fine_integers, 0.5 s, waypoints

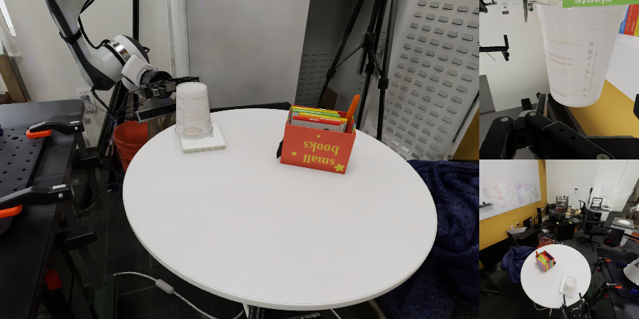R 436 202 95, 32 -92 20, 94 33 1, 88. Camera 326 -488 352, 30 78 -55, 94 -33 4
43640,20223,9547,8403,11749,-10218,8816

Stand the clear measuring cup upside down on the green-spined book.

42210,21718,12587,8350,11557,-10474,8820
